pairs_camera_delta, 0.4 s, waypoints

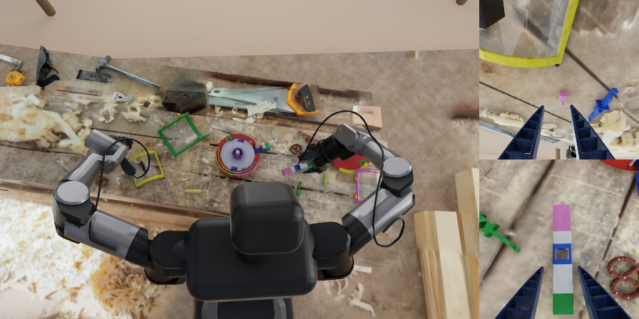R 267 30 1313, -48 42 77, -32 -90 29, 45. L -493 -44 1280, -22 1 98, -80 57 -18, 33. Camera 1271, 1 -30 -95

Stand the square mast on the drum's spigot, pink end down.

R: position x=-2 y=-1 z=+0 rotation rx=+0.1 ry=+0.1 rz=+0.5 grip=-45 | L: position x=+0 y=+0 z=+0 rotation rx=+0.0 ry=+0.1 rz=+0.0 grip=+1
